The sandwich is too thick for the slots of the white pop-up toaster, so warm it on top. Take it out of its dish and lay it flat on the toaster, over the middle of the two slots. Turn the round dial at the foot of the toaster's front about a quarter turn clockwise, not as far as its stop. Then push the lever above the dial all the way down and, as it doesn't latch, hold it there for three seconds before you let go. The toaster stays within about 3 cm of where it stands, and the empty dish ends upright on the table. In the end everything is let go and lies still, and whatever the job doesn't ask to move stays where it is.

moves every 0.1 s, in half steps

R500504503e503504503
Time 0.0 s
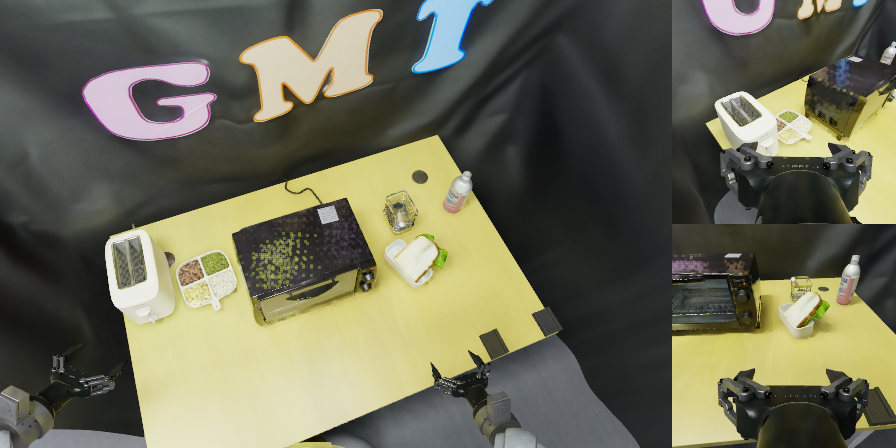C562 R574797314477558578596501528102e571759169 L377762310531558575593498463102e381726168

R497512508500498506500e505512512
R495524518498498513500e511524525
R491536529498496518500e516536536
R487546539497494524500e523544549
R485552549497494527500e525550561
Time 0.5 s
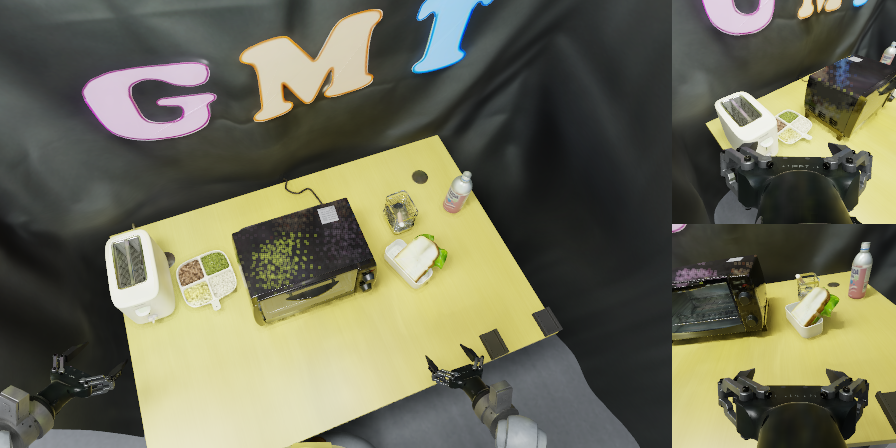C562 R572803320467555577594514531102e574765175 L377762310531558575593498463102e381726168

R483556559497492530500e529554574
R477558567495490534500e534554585
R478556574494488532500e536552597
R476550578494488532500e538546605
R481542584494488532500e539538613
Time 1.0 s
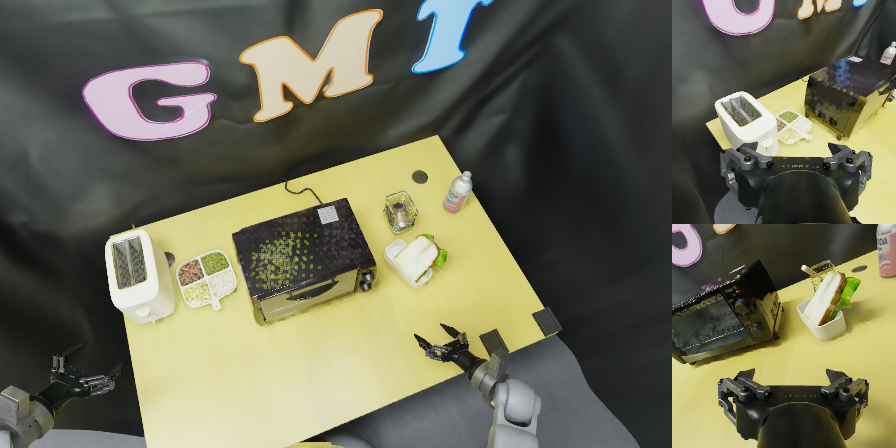C562 R565816339443543570581543539102e583779201 L377762310531558575593498463102e381726168

R486538586491486529500e540530620
R495528588490488528500e542518624
R505518587492490526500e542506621
R518510586492492524500e539496618
R531500582490494519500e538486614
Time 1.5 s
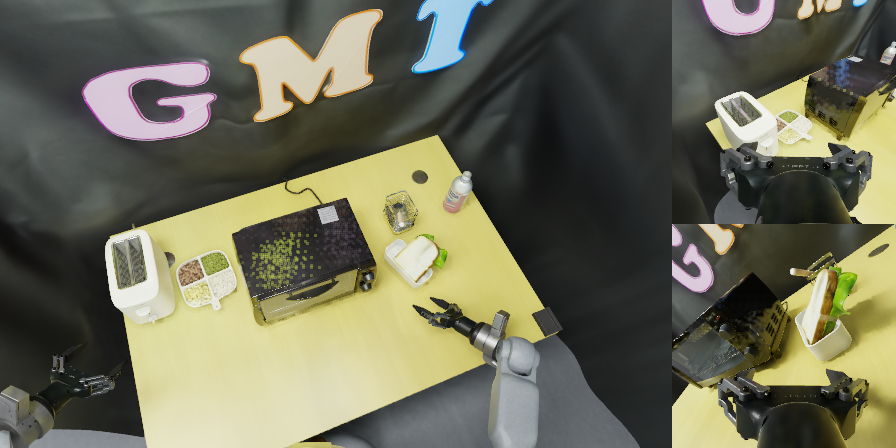C562 R565820360427531561563564543102e593782230 L377762310531558575593498463102e381726168

R541490579492496518500e537478607
R550482573493500517500e533470597
R557478567494502514500e531466585
R562474557494504511500e529464577
R564472550494506508500e525464564
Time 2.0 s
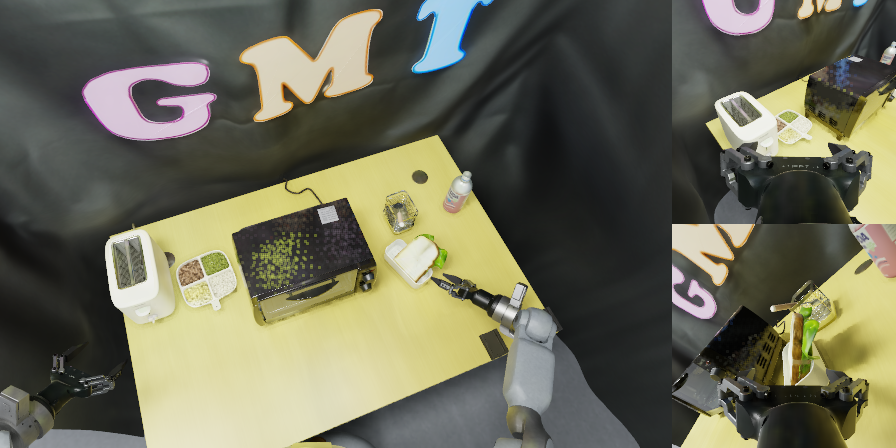C562 R578813377423524559554574540102e601775253 L377762310531558575593498463102e381726168

R559472541495504507500e521466554
R548474532498504507500e516470545
R537482523498504504500e511478528
R523492511e506488516
R510496505e503494506
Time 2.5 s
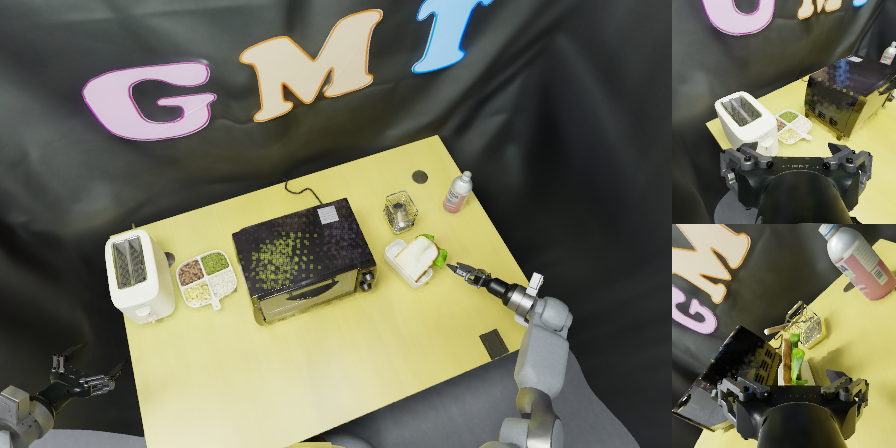C562 R587808383424522561552577538102e604769261 L377762310531558575593498463102e381726168

hold
hold
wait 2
R484510515500502500490
R464516532500502500490
R450516540501500501484
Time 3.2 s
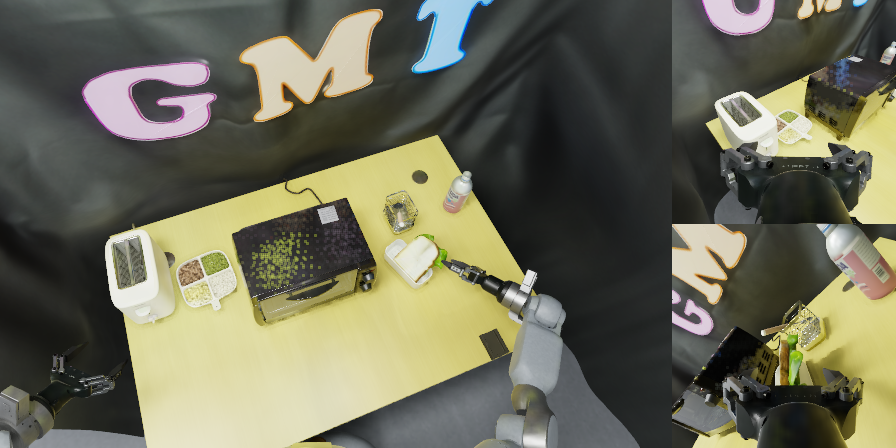C562 R583810387424522562552577537092e602770264 L377762310531558575593498463102e381726168

R450514540501500501489e484498533
R453516537501500501485e487496530
R453522534499498499490
R472510523499500501460
R488500508500500500460
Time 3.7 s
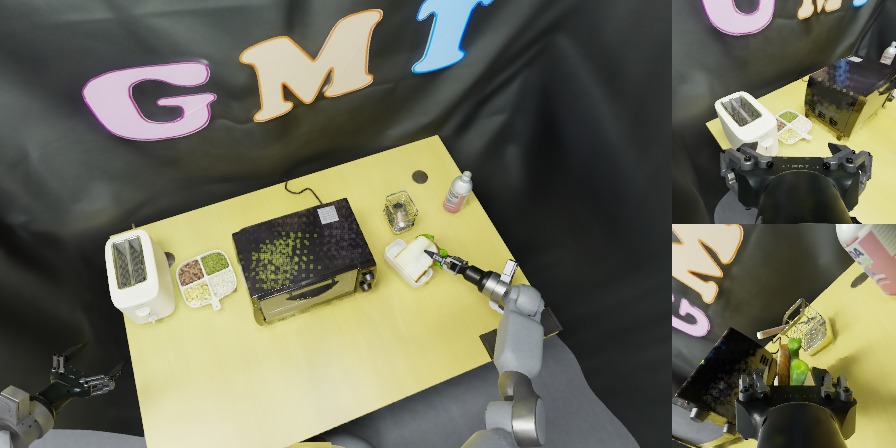C562 R573813395424522562552577537056e598770270 L377762310531558575593498463102e381726168

R500502500500500500460
R500500500500500500460
R500500500500500500464
R500500500500500500466
R500500500500500500467
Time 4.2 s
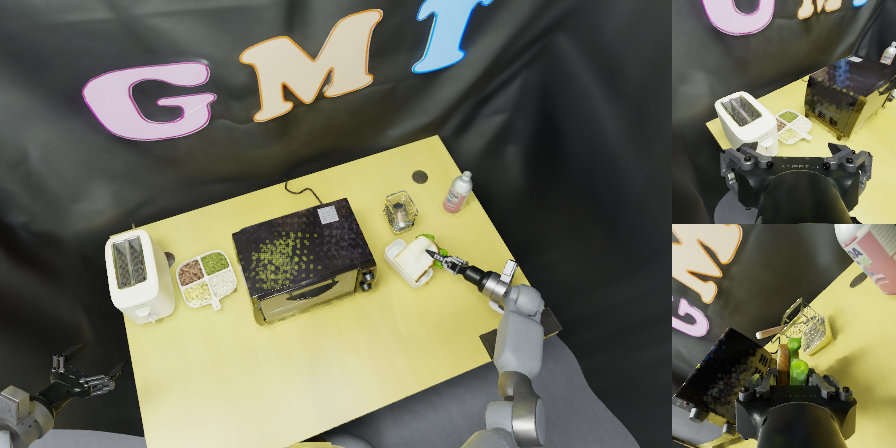C562 R573813395424522562552577537034e598770270 L377762310531558575593498463102e381726168

R500500500500500500467
R501482501
R504466502
R507446505
R508438506
R507434507e533476489
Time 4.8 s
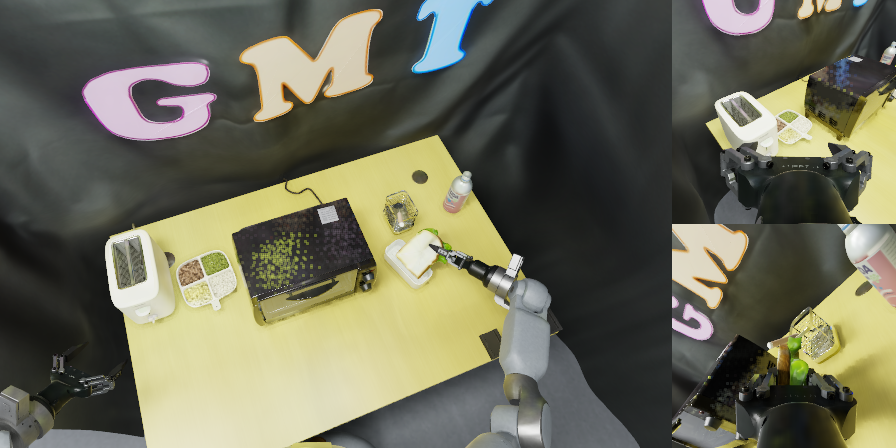C562 R575803396425521562552578536034e601769268 L377762310531558575593498463102e381726168

R508436506e543466488
R503456500
R500462500
R499480499
R499496499
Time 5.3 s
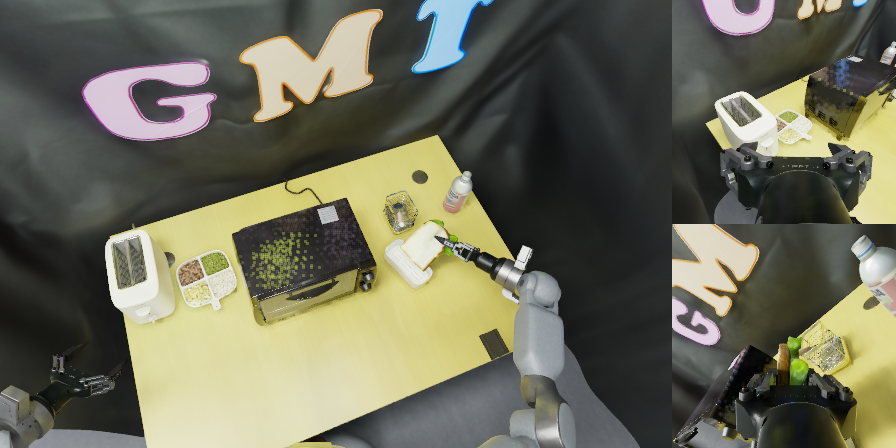C562 R576793397425522562552577536034e608762265 L377762310531558575593498463102e381726168

hold
hold
hold
R494496503e499500501
R484486503504500502490e500502497
R467470505507500502490e502504490
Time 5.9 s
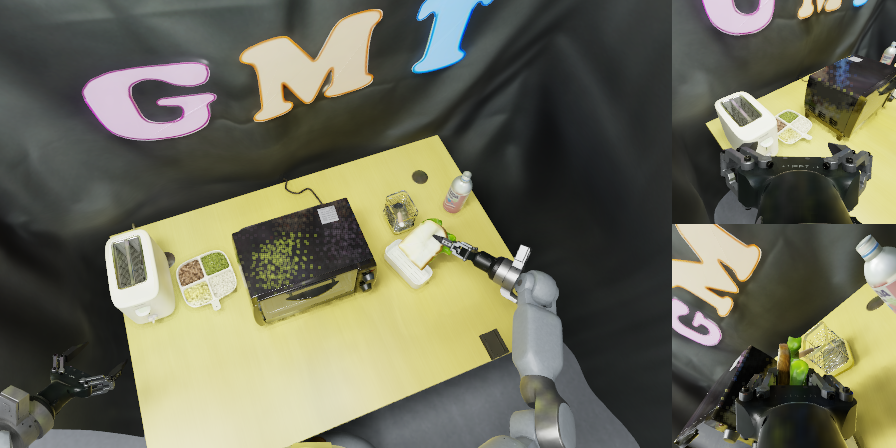C562 R574792397425520562552577537034e609762265 L377762310531558575593498463102e381726168

R452460506510500502490e504504483
R438446502512500505490e505506479
R421438493511500506490e506506471
R405432484508500509490e506508468
R392422473506498513490e506506465
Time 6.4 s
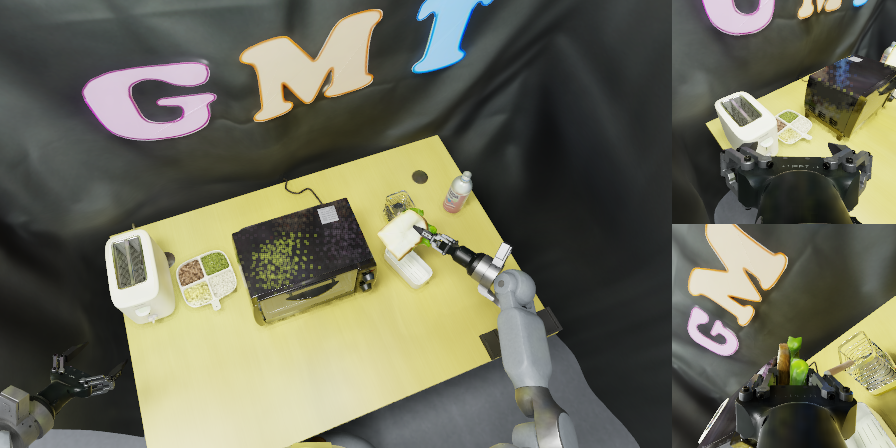C562 R556777397425510566547577542034e610764259 L377762310531558575593498463102e381726168

R383420460503498516490e508506464
R375422445499496517490e508504461
R367426426493492519490e508502461
R356434406488488522490e508504461
R368440398483490518490e508500461
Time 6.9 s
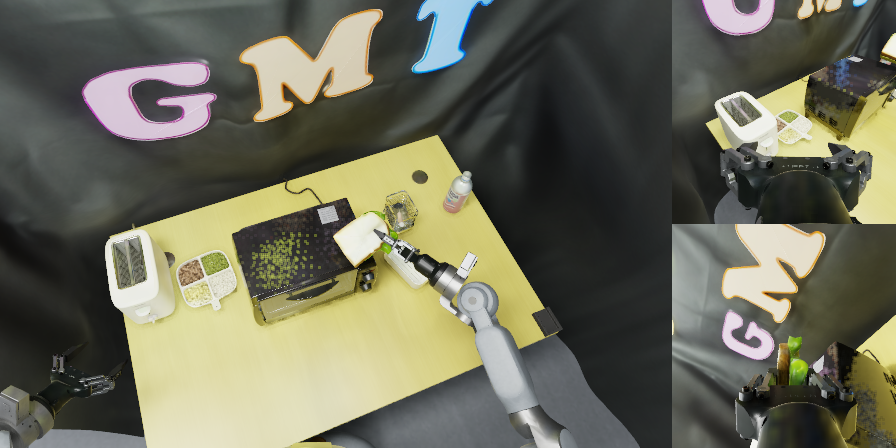C562 R525759382423501563532587537034e611765249 L377762310531558575593498463102e381726168

R371446387481488517490e508500461
R378450376478484517490e506498465
R389460374477482513490e507496469
R402466376477482510490e507496472
R417472384480482507490e506496476
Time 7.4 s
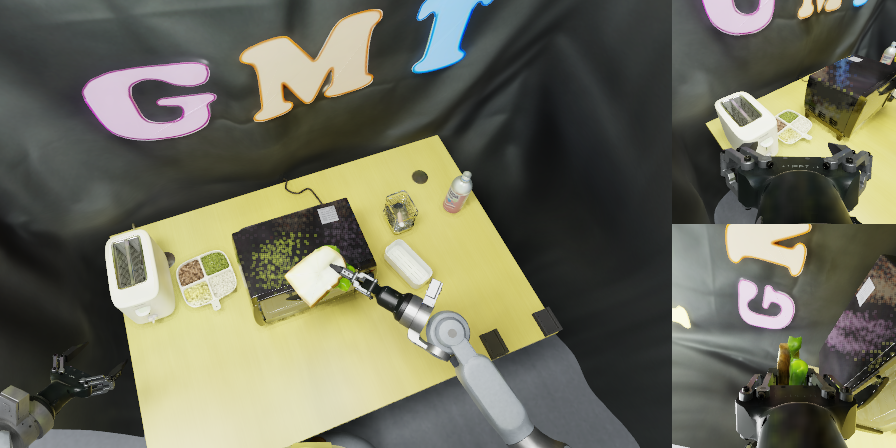C562 R500750356416504554517596520034e613764242 L377762310531558575593498463102e381726168

R434478400484484506490e504496480
R454484425487490504490e504498486
R473492455493494501490e502498490
R487494479e500498497
R497498494
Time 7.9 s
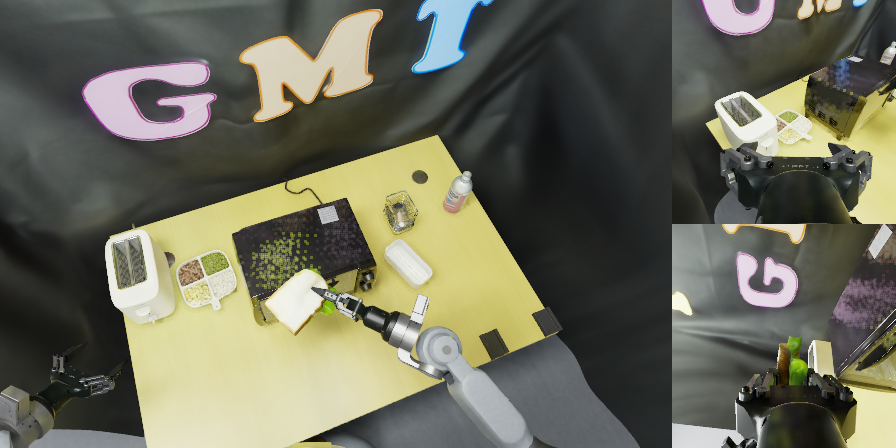C562 R489747340411506546513598513034e614764239 L377762310531558575593498463102e381726168

hold
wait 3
L507502502500500497500e500502500
L524506508502502490500e500508503
L549510515504502480500e501516504
L572510524506502471500e501522507
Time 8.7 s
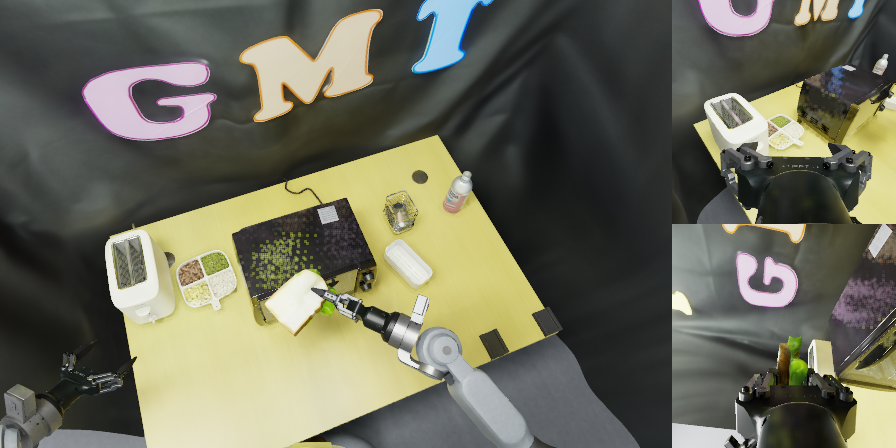C562 R489747339411506546513598512034e614764239 L383763312537553576592489463102e381729169

L593510526508504464500e501528507
L609508528507504456500e501534510
L619502530506504449500e502538514
L626494529506504444500e502542517
L630488528502502439500e500542518
